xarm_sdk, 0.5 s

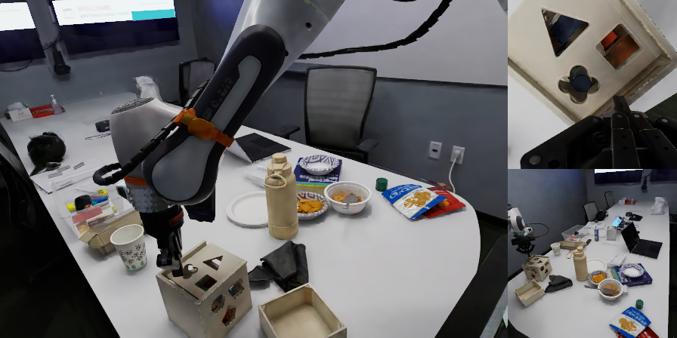R 527 362 171, 0 -1 -100, -81 58 0, 0. Camera 37 523 613, 71 -56 -43, -65 -75 -10
arm.set_servo_cartesian([527.3, 361.7, 170.7, -179.8, -0.3, -125.5])
arm.set_gripper_position(3)

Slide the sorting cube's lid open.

arm.set_servo_cartesian([520.4, 350.6, 150.5, -179.8, -0.3, -126.4])
arm.set_gripper_position(0)
